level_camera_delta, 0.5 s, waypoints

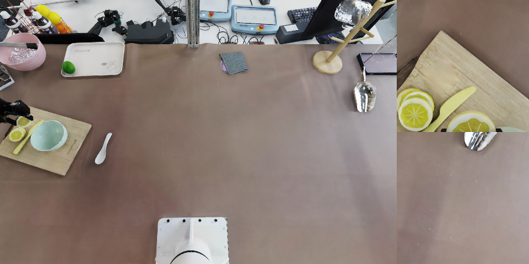R 819 538 169, 6 100 2, 96 -7 26, 88. L -701 683 306, 0 100 0, 93 0 37, 58. Camera 795, 0 94 35, 100 0 0

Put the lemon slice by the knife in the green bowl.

L584514449500500500488
